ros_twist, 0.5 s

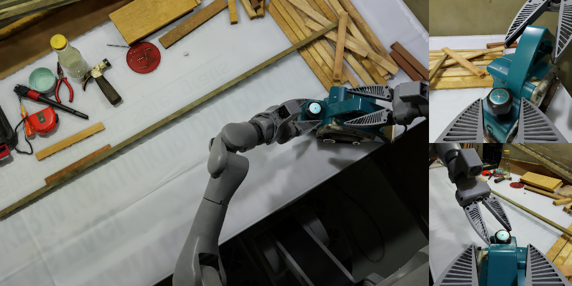R 384 -270 143, 52 65 -56, 77 -63 -1, 84. L 440 -189 78, -2 -82 -57, -100 2 1, 62. Camera 221 261 1381, 21 -13 -97, -51 -86 0

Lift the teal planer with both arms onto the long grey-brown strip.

right_twist: {linear: {x: 0.010, y: 0.013, z: -0.017}, angular: {x: 0.00, y: 0.00, z: 0.00}}
right_gripper: {position: 0.085}
left_twist: {linear: {x: -0.001, y: -0.017, z: -0.012}, angular: {x: 0.00, y: 0.00, z: 0.00}}
left_gripper: {position: 0.062}
